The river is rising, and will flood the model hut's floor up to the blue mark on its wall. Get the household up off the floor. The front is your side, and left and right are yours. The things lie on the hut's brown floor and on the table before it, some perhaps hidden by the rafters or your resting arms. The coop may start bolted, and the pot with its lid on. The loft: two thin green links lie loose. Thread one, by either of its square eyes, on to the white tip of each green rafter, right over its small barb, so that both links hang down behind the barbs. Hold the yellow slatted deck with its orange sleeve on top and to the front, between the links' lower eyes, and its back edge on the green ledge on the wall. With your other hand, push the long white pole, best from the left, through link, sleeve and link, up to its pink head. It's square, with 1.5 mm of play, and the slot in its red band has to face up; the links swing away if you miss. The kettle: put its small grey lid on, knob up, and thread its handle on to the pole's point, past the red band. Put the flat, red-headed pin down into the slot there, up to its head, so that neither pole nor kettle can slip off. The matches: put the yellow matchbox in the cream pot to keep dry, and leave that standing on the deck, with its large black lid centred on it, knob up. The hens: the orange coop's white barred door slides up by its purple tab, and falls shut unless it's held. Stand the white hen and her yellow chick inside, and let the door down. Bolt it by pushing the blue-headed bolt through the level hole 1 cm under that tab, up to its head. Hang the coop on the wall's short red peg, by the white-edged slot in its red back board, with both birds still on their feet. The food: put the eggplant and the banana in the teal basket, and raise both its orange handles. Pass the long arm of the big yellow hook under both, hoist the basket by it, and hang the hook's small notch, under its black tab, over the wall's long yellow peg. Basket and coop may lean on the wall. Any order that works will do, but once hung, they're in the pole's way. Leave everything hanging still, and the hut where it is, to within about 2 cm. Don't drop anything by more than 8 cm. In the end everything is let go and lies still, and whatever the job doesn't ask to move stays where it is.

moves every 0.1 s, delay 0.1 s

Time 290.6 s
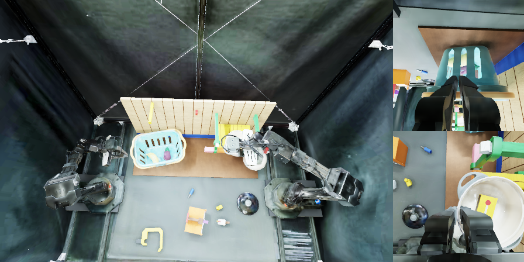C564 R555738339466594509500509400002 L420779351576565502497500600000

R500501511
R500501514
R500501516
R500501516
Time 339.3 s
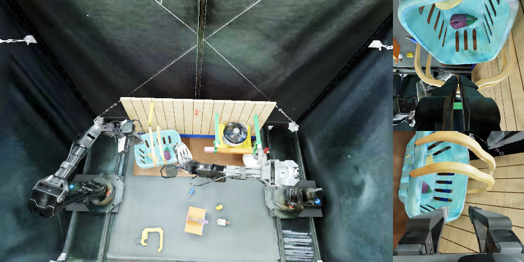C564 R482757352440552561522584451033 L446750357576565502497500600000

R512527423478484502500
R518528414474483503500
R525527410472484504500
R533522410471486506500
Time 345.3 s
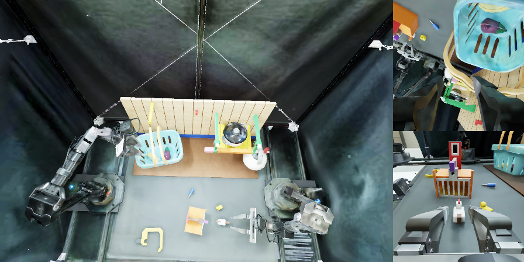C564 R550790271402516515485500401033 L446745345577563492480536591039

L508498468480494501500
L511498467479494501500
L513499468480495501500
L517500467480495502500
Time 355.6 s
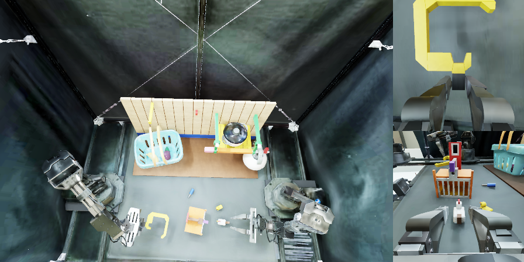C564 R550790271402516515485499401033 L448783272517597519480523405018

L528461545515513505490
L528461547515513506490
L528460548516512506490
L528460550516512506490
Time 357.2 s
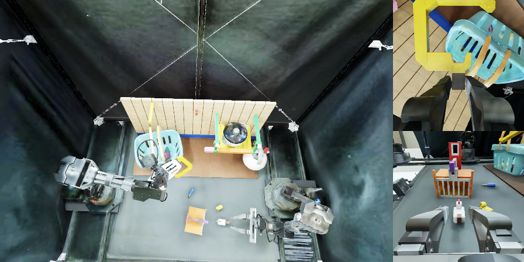C564 R550790271402516515485499401033 L478741334499564577422548459018

L508476532511502510490
L509474534512503513490
L507479527510502509490
L507479527510501510490
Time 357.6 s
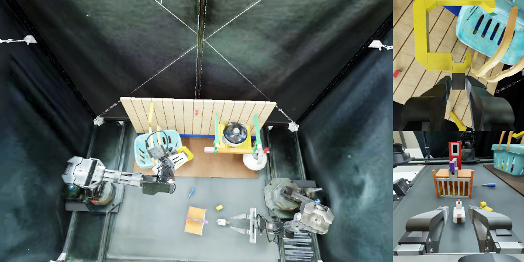C564 R550790271402516515485499401033 L481736345493554584414540468018

L508478530512502513490
L509478534513502516490
L508479535512502517490
L507482532511502518490
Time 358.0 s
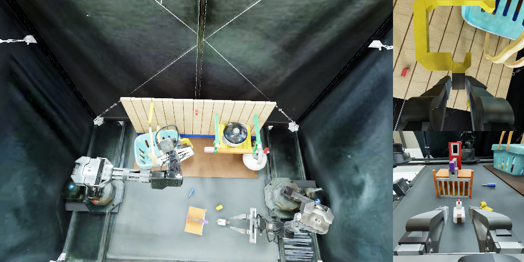C564 R550790271402516515485499401033 L484732355487542590407526475018

L506485529510502519490
L501488523508501517490
L496491518507501514490
L484491507505501507490
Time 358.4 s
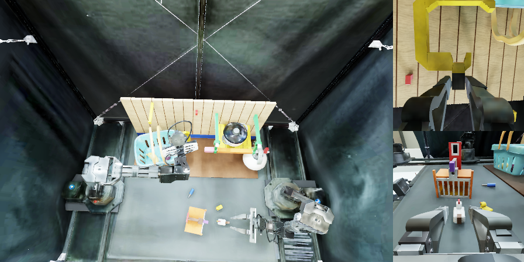C564 R550790271402516515485499401033 L486731364481529594402504479018

L473491499503501502490
L465488494
L463487492502501498490
L465489490
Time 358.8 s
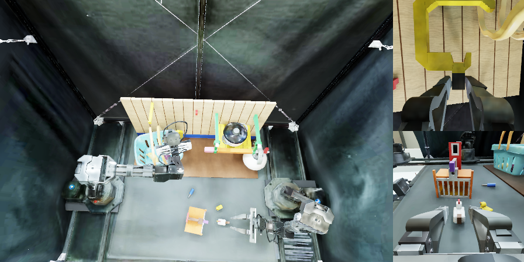C564 R550790271402516515485499401033 L479732365479526594402498479018

L468490491
L476491493
L481491495
L482491495
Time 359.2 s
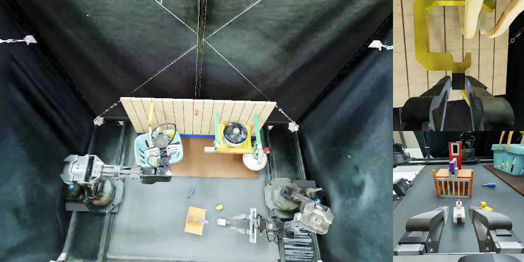C564 R550790271402516515485499401033 L467731362480526594402499479018

L483491495
L487491495
L490492496
L494486497
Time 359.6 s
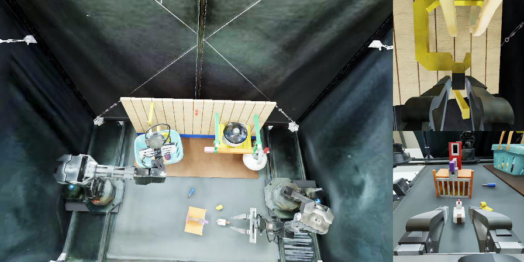C564 R550790271402516515485499401033 L462730361480526594402499479018

L497480498
L498482499
L500485499502500498490
L500488499502500498490
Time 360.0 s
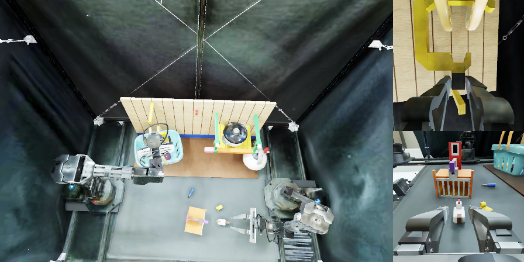C564 R550790271402516515485499401033 L461728361479526594402499479018

L501489499
L501489499502501498490
L501490499502501498490
L501492499
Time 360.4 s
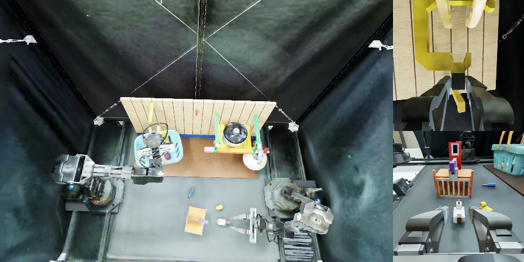C564 R550790271402516515485499401033 L461727361479526594402499479018

L500495500
L500497500
hold
hold
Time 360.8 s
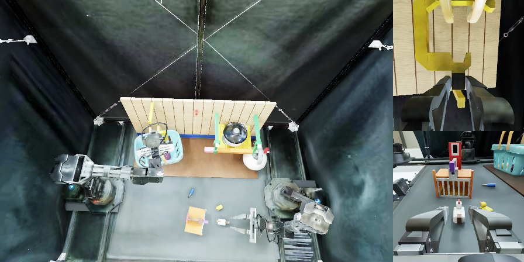C564 R550790271402516515485499401033 L461725361480525595402501479018

L500494499
L500488499
L499486499500505499490
L497488499500510499490
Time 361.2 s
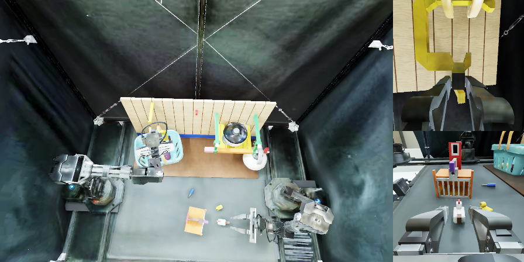C564 R550790271402516515485499401033 L461723360481525595402500480018

L496489499501514500490
L495492499501516501490
L496489500501513501490
L496483500501510500490
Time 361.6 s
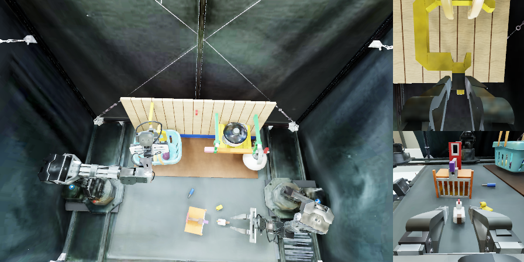C564 R550790271402516515485499401033 L459719360496526596400501496018

L498477500501505501490
L499472500
L501469500
L500467501
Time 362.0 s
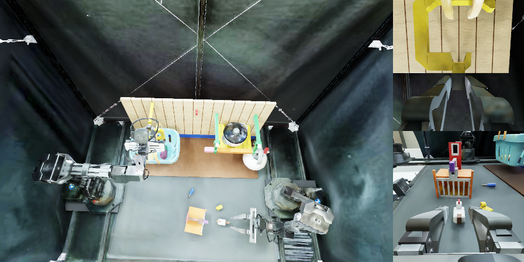C564 R550790271402516515485499401033 L458711360502526596400500502018

L501467502
L501467503
L501477510
L502486516
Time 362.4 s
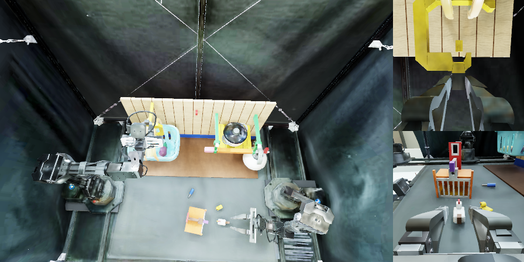C564 R550790271402516515485499401033 L458700360503527596400501503018

L502494521
L503498520
L503500514
L503501513
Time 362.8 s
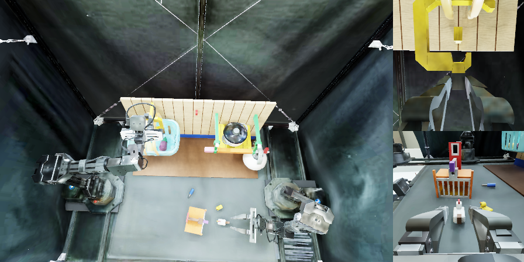C564 R550790271402516515485499401033 L458697365502526596400501502018

L503501512
L503501513
L502501511
L503504508
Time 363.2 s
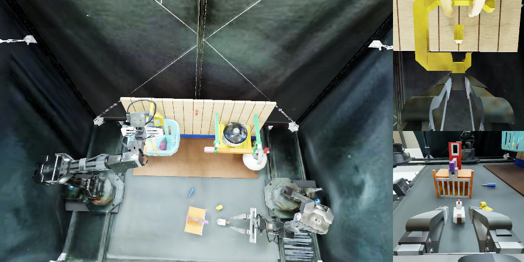C564 R550790271402516515485499401033 L458697368503527596400501502018

L502506506
L502509506
L501509506
L501507505
